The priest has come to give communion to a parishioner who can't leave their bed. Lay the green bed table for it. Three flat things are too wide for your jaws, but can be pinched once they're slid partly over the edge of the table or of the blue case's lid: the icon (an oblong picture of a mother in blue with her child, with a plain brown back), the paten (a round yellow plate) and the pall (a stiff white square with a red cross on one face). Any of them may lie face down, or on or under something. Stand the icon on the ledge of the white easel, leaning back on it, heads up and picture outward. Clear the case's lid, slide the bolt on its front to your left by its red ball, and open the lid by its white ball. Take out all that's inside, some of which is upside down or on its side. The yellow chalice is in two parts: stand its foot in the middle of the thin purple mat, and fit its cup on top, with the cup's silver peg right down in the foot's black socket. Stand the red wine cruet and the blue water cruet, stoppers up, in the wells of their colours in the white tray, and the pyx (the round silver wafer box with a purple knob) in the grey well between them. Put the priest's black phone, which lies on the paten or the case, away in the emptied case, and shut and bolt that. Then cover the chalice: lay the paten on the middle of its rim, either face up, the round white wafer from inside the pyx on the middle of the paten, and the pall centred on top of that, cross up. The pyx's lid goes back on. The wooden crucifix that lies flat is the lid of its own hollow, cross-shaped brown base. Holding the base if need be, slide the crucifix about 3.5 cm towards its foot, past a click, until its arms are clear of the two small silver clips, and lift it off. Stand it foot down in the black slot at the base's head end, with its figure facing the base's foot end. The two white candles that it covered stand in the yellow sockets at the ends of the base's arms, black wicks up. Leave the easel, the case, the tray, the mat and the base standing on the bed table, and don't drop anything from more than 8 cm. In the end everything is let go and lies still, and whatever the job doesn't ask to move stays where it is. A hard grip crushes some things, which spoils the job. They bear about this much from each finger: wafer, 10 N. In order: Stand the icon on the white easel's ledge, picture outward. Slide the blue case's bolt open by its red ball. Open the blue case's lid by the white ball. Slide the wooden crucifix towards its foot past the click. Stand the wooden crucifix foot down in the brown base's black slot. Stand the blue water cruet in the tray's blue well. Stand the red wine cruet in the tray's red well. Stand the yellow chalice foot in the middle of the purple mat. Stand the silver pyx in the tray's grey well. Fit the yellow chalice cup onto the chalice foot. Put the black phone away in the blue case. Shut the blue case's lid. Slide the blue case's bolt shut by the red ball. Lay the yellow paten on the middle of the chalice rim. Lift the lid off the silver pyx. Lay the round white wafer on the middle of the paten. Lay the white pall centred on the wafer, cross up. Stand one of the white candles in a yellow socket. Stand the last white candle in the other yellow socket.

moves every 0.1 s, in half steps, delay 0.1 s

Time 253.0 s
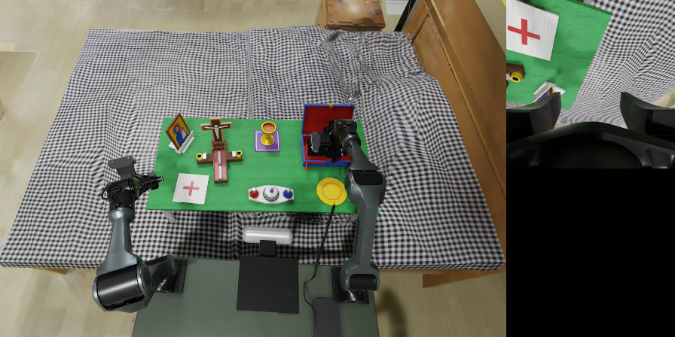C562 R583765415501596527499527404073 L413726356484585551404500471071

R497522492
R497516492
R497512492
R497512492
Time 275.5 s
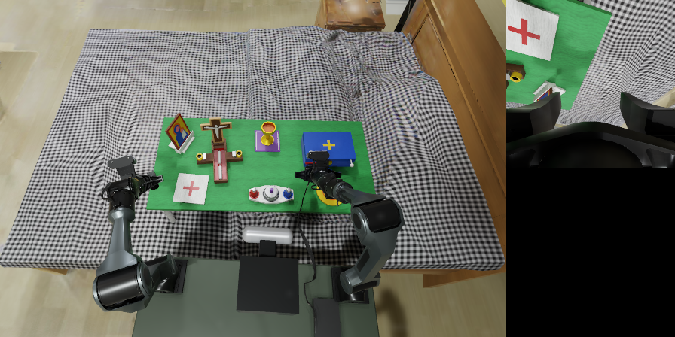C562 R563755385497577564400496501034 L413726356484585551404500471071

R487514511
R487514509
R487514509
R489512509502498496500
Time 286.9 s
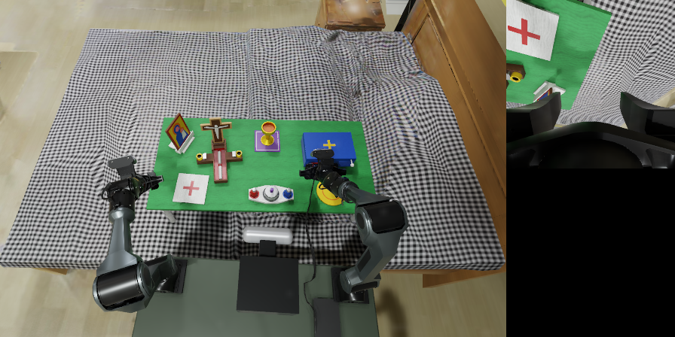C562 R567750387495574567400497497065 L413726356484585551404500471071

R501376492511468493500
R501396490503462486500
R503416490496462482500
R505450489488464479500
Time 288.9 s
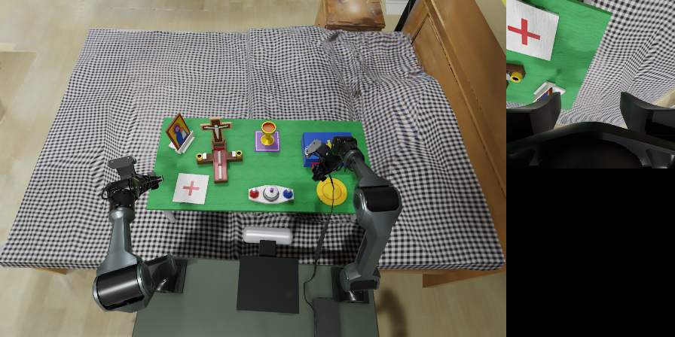C562 R572755381495599510429504429065 L413726356484585551404500471071

R488524483484492498500
R488520481486492499500
R490518481486494499500
R490518481486494499500
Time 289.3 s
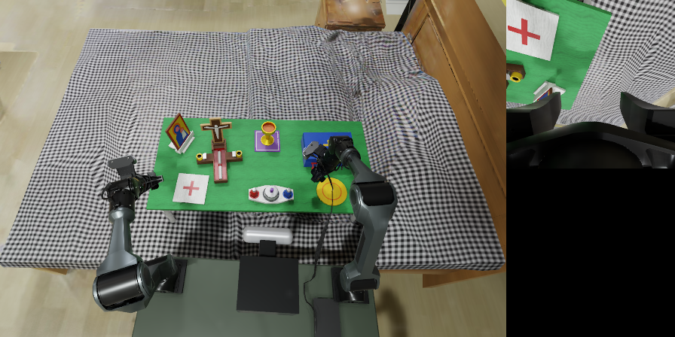C562 R572759381497600506431502428065 L413726356484585551404500471071

R490516481484494500500
R488512481486494499500
R488504481488494501500
R488500481490494501500
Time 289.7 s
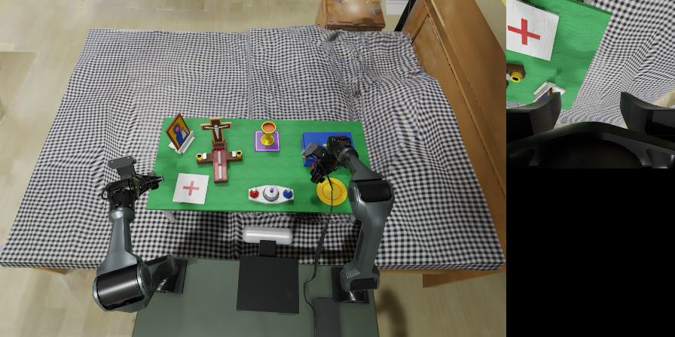C562 R572762381497600503432501427065 L413726356484585551404500471071

R488498481490496501500
R490498481490496501500
R488498479490496501500
R490498483492496501500
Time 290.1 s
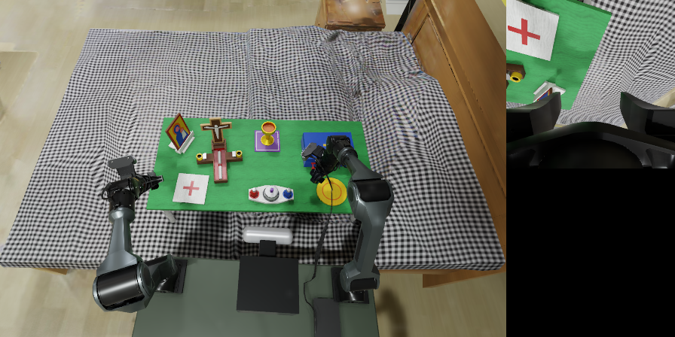C562 R572762380498600502433500426065 L413726356484585551404500471071

R493500489
R497500494
hold
hold
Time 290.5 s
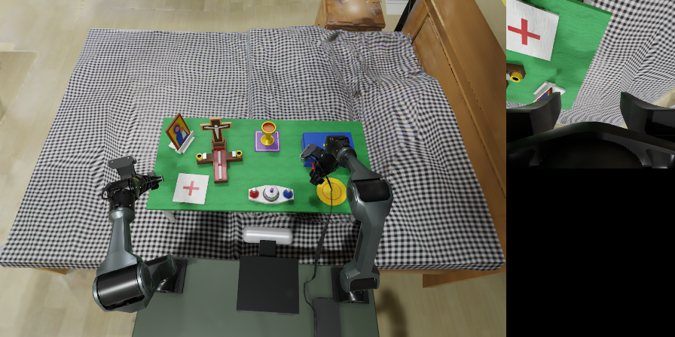C562 R571762379498600499434498425065 L413726356484585551404500471071

hold
R498516504502502502500
R499528510504502502500
R499530510
R501532508
R500530504
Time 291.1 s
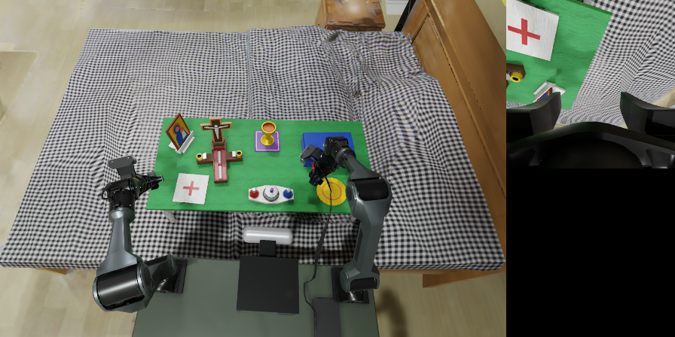C562 R571765379497600499434498425065 L413726356484585551404500471071

R500528502504500500500
R502522502
R500520502
R500522502
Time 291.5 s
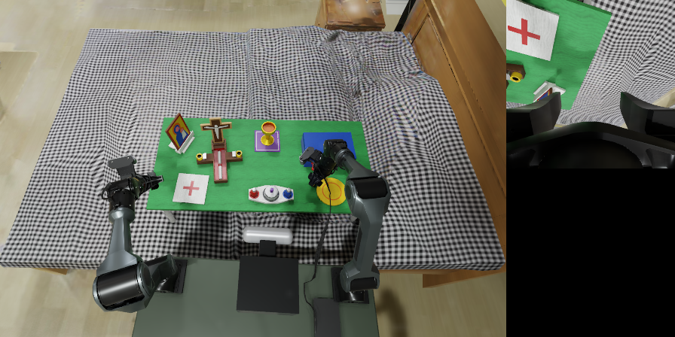C562 R571768380497600500434499425065 L413726356484585551404500471071

R500524500
R500524500
R500518500
R500512500
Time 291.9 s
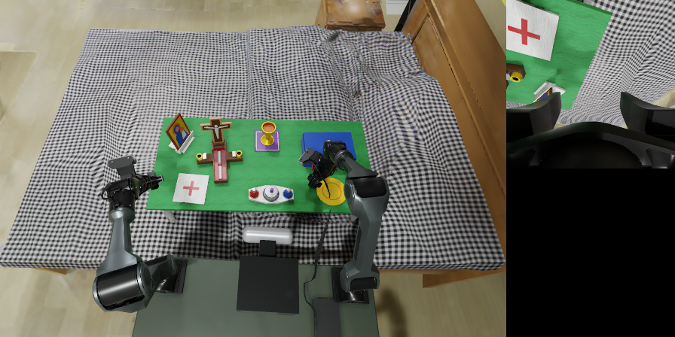C562 R571771380498600500434499425065 L413726356484585551404500471071

R500508500
R500506500
R500506500
R500506500
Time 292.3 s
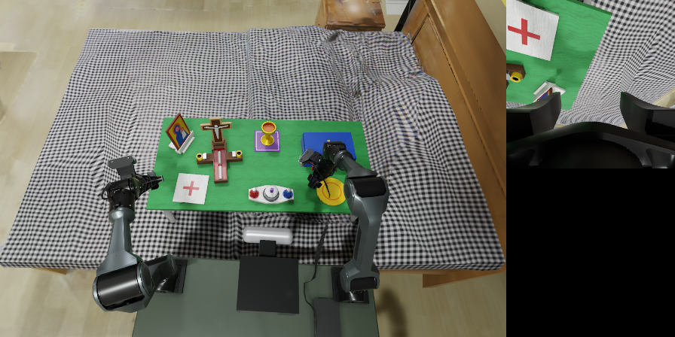C562 R571771380498600501434499425065 L413726356484585551404500471071

R500506500
hold
hold
hold
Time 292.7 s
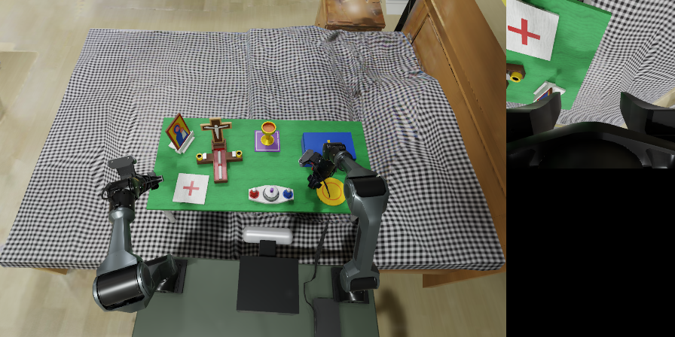C562 R571772380498600501434499425065 L413726356484585551404500471071

R500502500
R500504500
R500504500
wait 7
R509500493
R519498484
R528498477
R535498470
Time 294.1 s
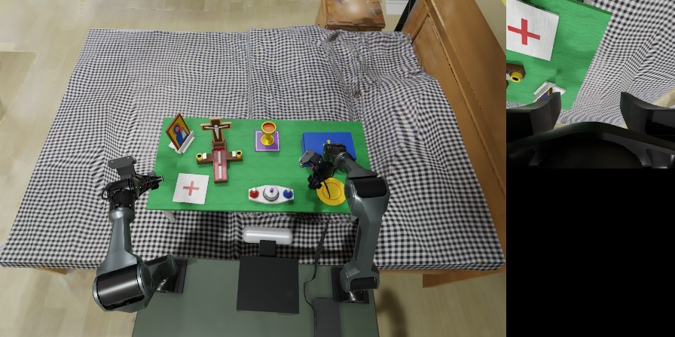C562 R572772379497600503434500425065 L413726356484585551404500471071

R530498479
R530498479
R528498479
R530498479
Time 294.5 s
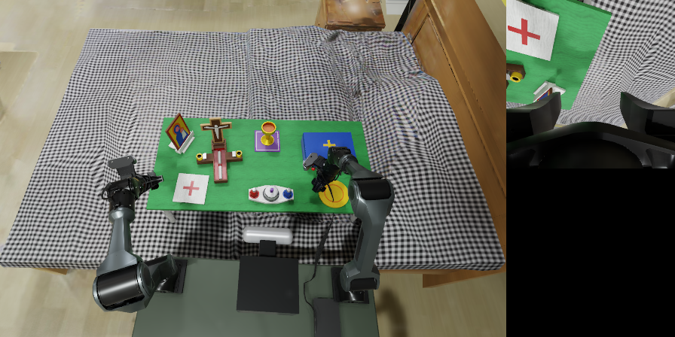C562 R575772376497600502435500424065 L413726356484585551404500471071

R523498484
R523498486
R521498484
R525498484
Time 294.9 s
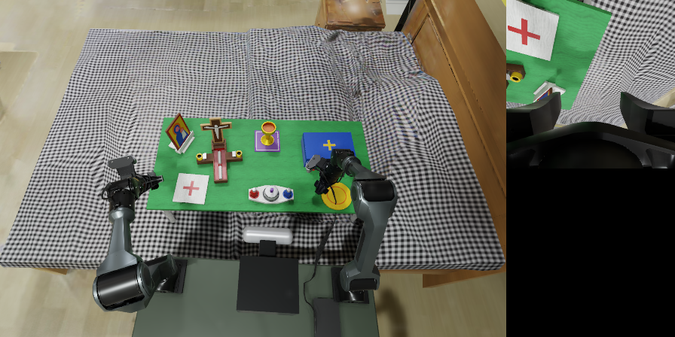C562 R577772374497600502435500424065 L413726356484585551404500471071

R524498482
R523498486
R517498488
R511498493
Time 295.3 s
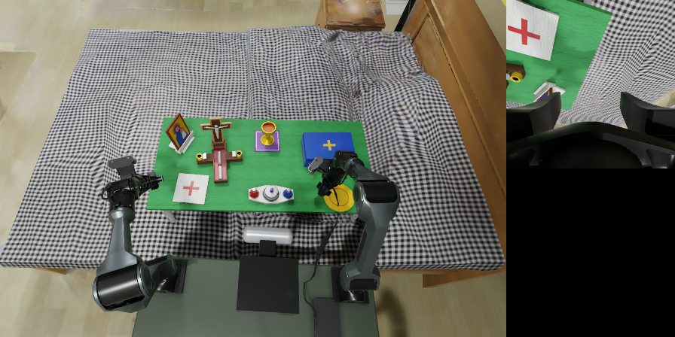C562 R579772372497600502435500424066 L413726356484585551404500471071

R510498495
R510498495
R510498495
R508498495
R506498497
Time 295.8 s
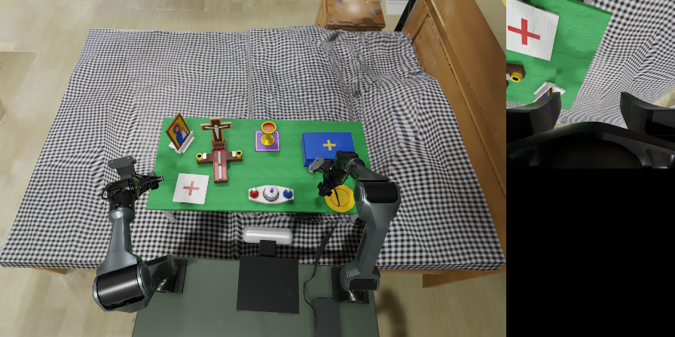C562 R580772372497600502434500425066 L413726356484585551404500471071

hold
hold
hold
R509498491
R520500482
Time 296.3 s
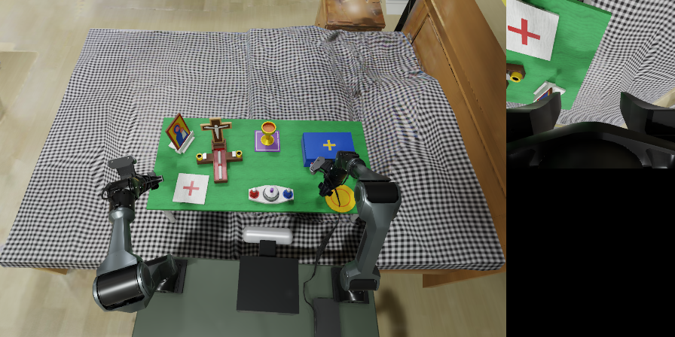C562 R581772372497600502434500425066 L413726356484585551404500471071

R528500475
R530502475
R528502477
R528504479
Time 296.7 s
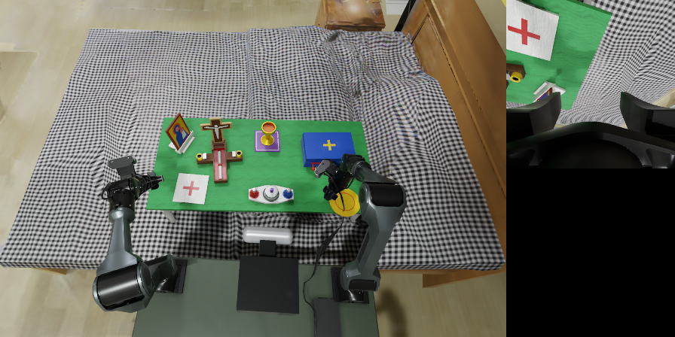C562 R585772367497600501433498426066 L413726356484585551404500471071

R526504481
R524504482
R519504484
R511504491
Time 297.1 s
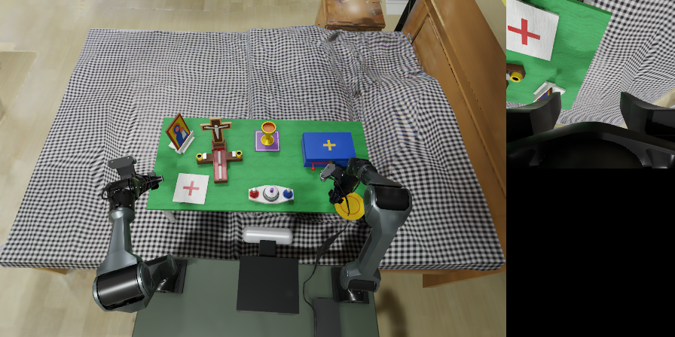C562 R589771364497600501433499425066 L413726356484585551404500471071

R509506493
R509506493
R513506491
R513506491
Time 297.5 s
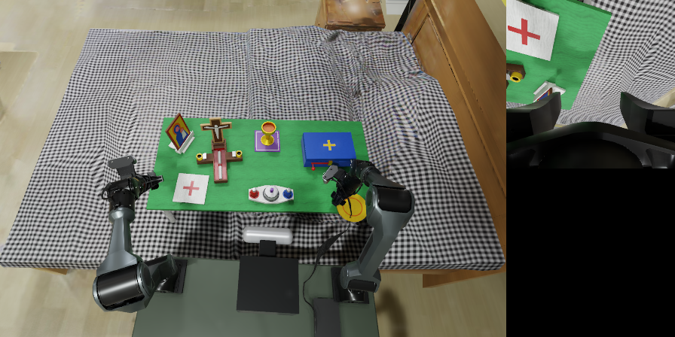C562 R591771362497600501434499425066 L413726356484585551404500471071

R509506491
R504506496
R500506498
R500506500
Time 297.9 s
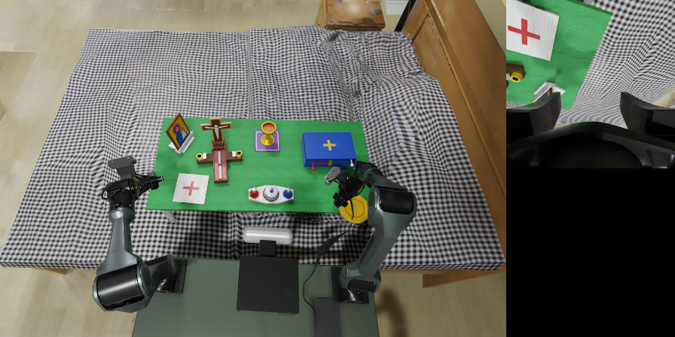C562 R593771361497600502434499425066 L413726356484585551404500471071

R500506500
R500506500
R498506500
R498504500
R498504500
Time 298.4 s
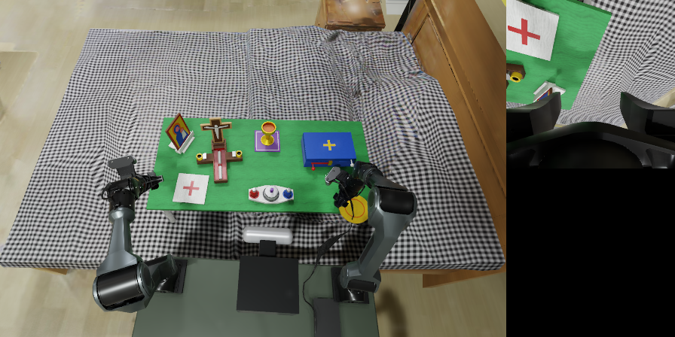C562 R593771361497600502434499425066 L413726356484585551404500471071

hold
hold
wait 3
R494478505 L508478501511506507495
R491458509 L516456500521514514495
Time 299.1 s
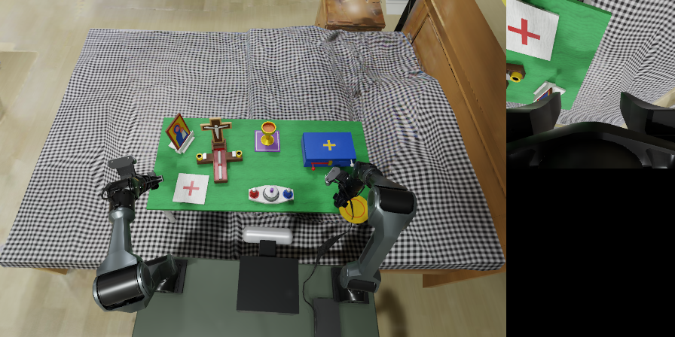C562 R593772361497600502434499425066 L413726356484585551404500471070

R496432504504510500500 L528444499530522519490
R504414498510520501500 L538442500532528523490
R513420489516532502500 L548448501532534523490
R520432482519538504500 L553454503532536523490
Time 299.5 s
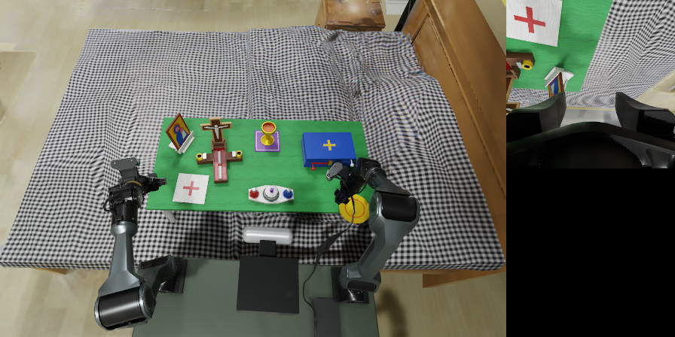C562 R593763362497600506430502429066 L418719356484575564402496481058

R522446478517544506500 L559460502530538523490
R520450482519544506500 L565462504530538521490
R521452486521544506500 L569466503530538519490
R521454490523544506500 L569468503530540519490
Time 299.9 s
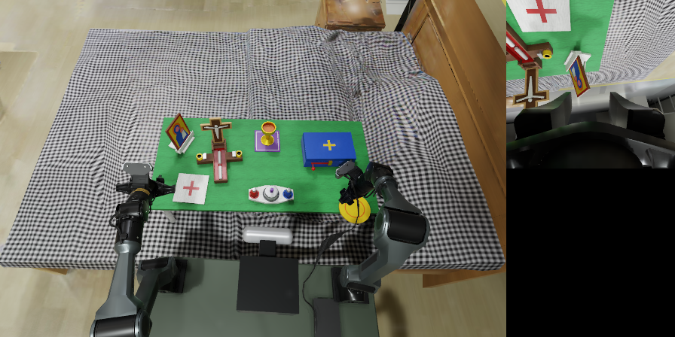C562 R596754357496599514416505446066 L427713355491564577401486500043

R521456492523546506500 L573472503528542519490
R522456494525546506500 L577474504526542520494
R522456496525546506500 L581476504526542516500
R522456498525546506500 L581478502526542516500
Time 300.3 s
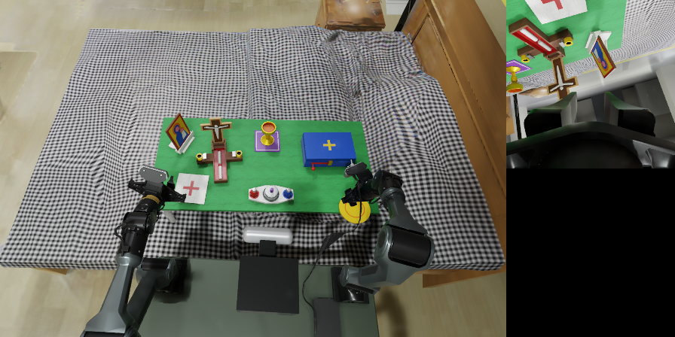C562 R598747354498597525406506468066 L439711354504554584405475521033

R524456498525546506500 L585480502526544516500
R524456500527546505500 L589482501524546516500
R526454499527546505500 L591486501522546516500
R528452499526546503500 L593488501522546516500
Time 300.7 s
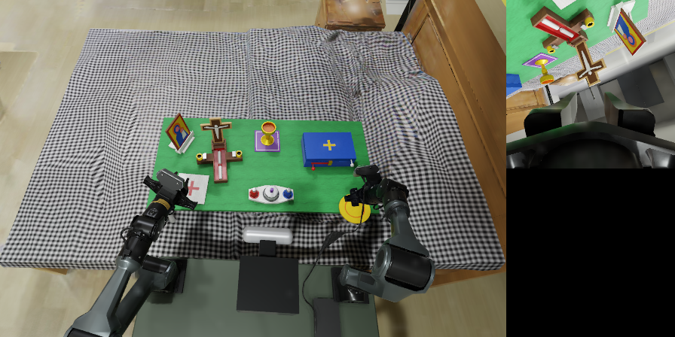C562 R601741351502594535400506492066 L452709353521547586416465540033

R530450499526546503500 L596490499519546514500
R532448499524544504500 L598496498517544512500
R529462505520532500500 L570496501513530509500
R530458503518530500500 L572498501513530507500
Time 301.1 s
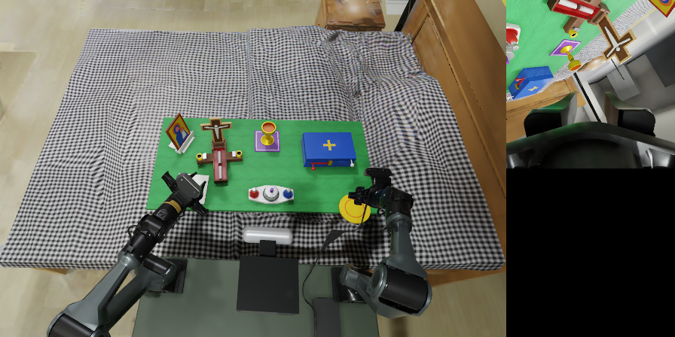C562 R603734348509590543401502516066 L466709352538543582431454556032

R532452497518532500500 L580500500513532511500
R530456499518528500500 L572500501513530509500
R523470506514518499500 L576498501515530509500
R517482512510508497500 L584496500515532509500
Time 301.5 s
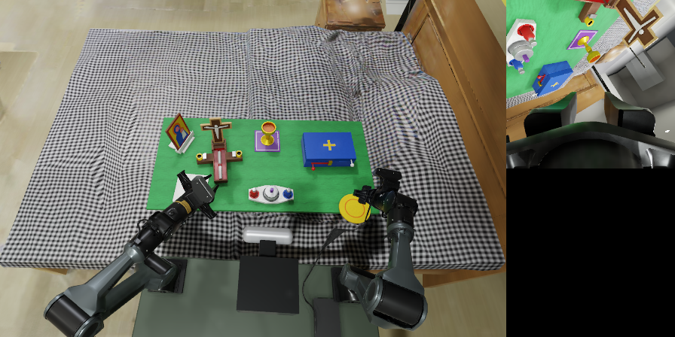C562 R606728346514587547405499530066 L476711351548544576444448565032

R516490515506504495500 L580492500515530507500
R514492517506502495500 L584492500517530506500
R514492517506502495500 L590496497517532506500
R512492517506502495500 L588494497517530506500
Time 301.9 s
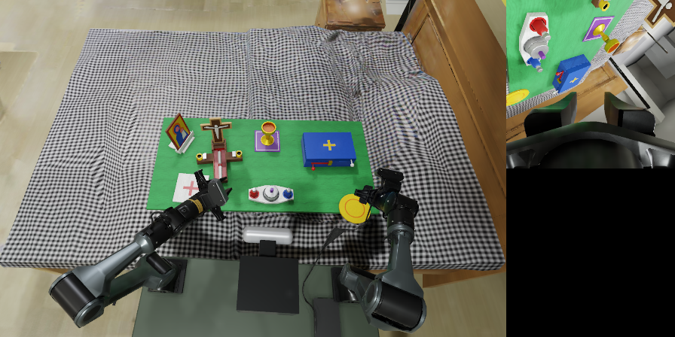C562 R607728345515587547405498532066 L487715350556546569460442571032

R512492517506502497500 L590494495517528504500
R510492515506502497500 L592496495517528504500
R507492513 L594498495518528502500
R505492510 L596498495518526502500
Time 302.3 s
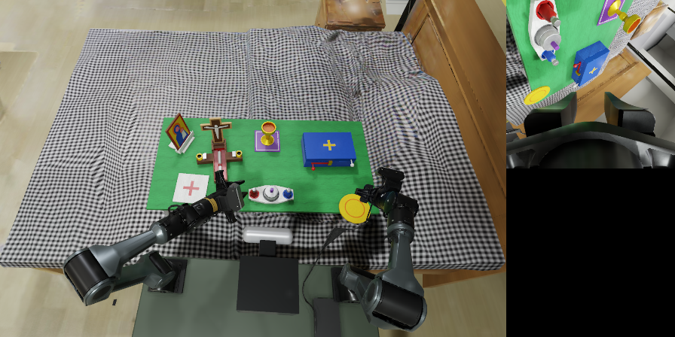C562 R608728347516586548406499533066 L500718349564548560478436574032

R503496506 L596498495520526500500
L596496495520526500500
L568488499516516494500
L570488497516516494500
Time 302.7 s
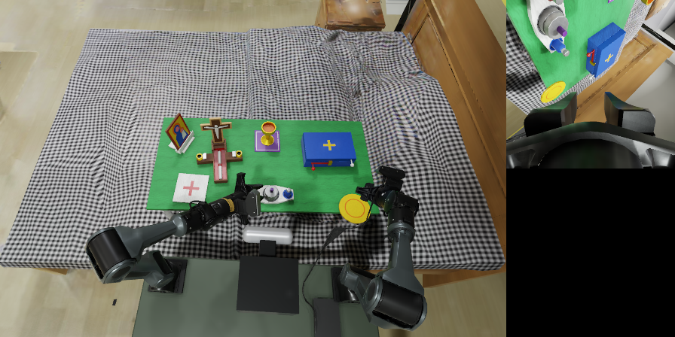C562 R608727348516585549406499533066 L514723347569549553493431572032

L578490494520520494500
L592494493522522496500
L568484495517516492500
L568484495519516492500
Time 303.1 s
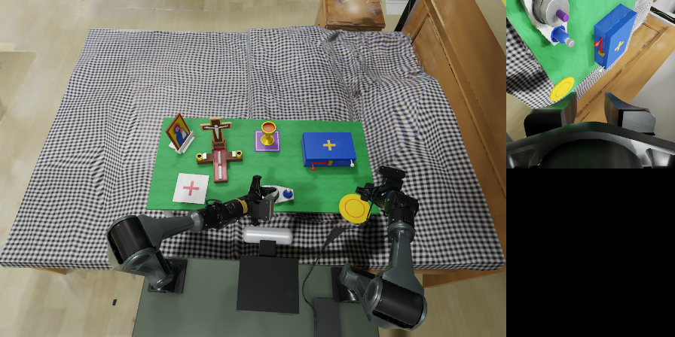C562 R608727348516585549406499533066 L524727346573549548504427568032

L574486495519516490500
L590492491523520490500
L568480493519516488500
L568480493519514488500
